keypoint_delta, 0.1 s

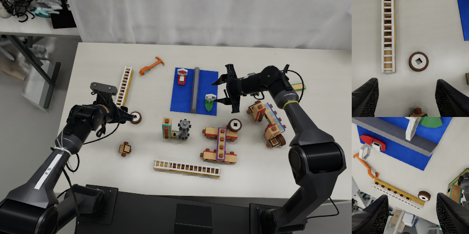R 162 761 425, -58 78 24, 13 38 -92, 52. L -194 760 350, 10 87 49, 98 1 -21, 62. Camera 950, 2 92 39, 100 -2 0

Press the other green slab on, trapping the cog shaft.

R521511522528521497532515505 L500500500505500499496500501
